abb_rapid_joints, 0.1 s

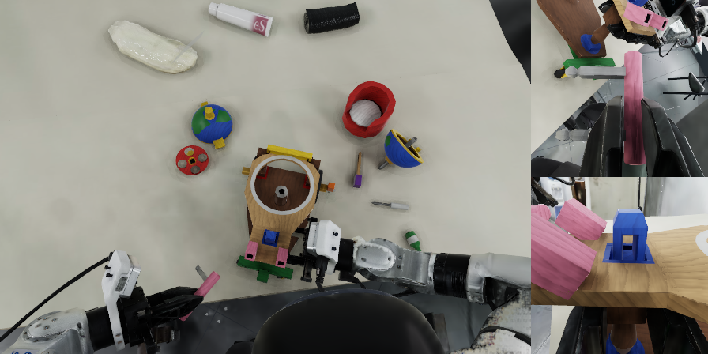R joints -51 -54 87 -11 50 -33 6, 223 36 102, 30 95 0, 95 -30 0, 22. L joints 23 64 40 -30 -78 59 -55, 152 141 137, 24 -91 -34, -60 -42 68, 12. Camera 94 49 686, 37 -5 -93, -13 -99 0
T_ROB_R: MoveAbsJ [-50.6,-53.6,86.8,-10.9,49.9,-33.1,5.6], vmax, fine, tool0;
T_ROB_R: g_MoveTo 21.9;
T_ROB_L: MoveAbsJ [22.6,63.8,39.7,-29.5,-77.7,58.7,-54.7], vmax, fine, tool0;
T_ROB_L: g_MoveTo 12.3;

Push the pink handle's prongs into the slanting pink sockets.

T_ROB_R: MoveAbsJ [-51.4,-55.9,86.7,-5.8,55.6,-37.4,18.9], vmax, fine, tool0;
T_ROB_R: g_MoveTo 0.0;
T_ROB_L: MoveAbsJ [16.4,66.9,33.8,-32.7,-78.0,56.4,-58.2], vmax, fine, tool0;
T_ROB_L: g_MoveTo 0.0;
